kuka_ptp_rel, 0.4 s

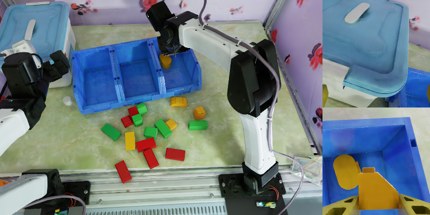R joints 33 121 107 -47 28 19, 477 -95 136, 60 -17 -78, 3 -97 23, 31. L joints -2 63 34 9 -14 -19, 368 334 198, 92 22 -33, 30 -93 22, 93. Camera -106 -15 707, 50 -2 -87, -5 -100 0

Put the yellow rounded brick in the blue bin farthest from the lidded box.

R: PTP_REL {A1 -0.34, A2 1.64, A3 0.93, A4 0.81, A5 0.15, A6 -0.12}
R: GRIP(0.0)
